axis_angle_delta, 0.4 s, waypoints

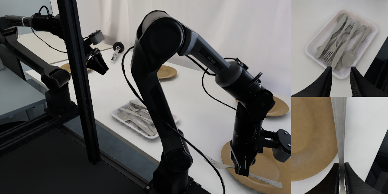R 127 -428 79, 3 -10 -99, -95 -32 0, 6. L 114 128 219, 39 -56 -74, -82 -57 0, 25. Camera -320 -487 510, 65 58 -49, 67 -74 0

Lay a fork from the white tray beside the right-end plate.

right position: -2.3 -1.4 -4.3; rotation: 0.08 0.02 -1.00 16.0; gripper: 0.1
left position: 0.0 0.0 0.0; rotation: -0.30 0.43 0.85 0.7; gripper: 2.5
